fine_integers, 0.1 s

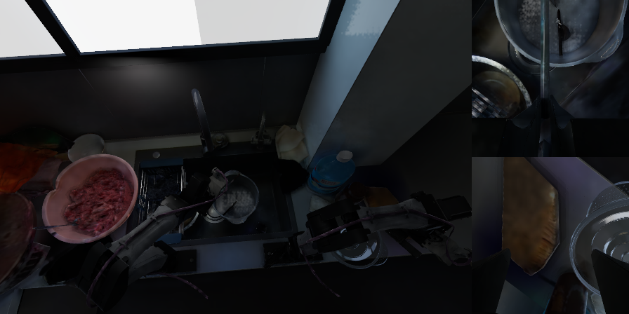R 30 -576 153, -17 -42 -89, -52 80 -28, 87. L 195 68 53, 38 -40 -83, -74 -67 -2, 8. Camera -99 -26 977, 47 -2 -88, -8 -100 -2
3025,-57603,15303,7262,-27146,5413,8662,19482,6848,5262,25735,-11414,7835,776

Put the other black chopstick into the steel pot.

3030,-57612,15315,7254,-27137,5437,8700,18925,4220,881,26556,-11273,6524,0
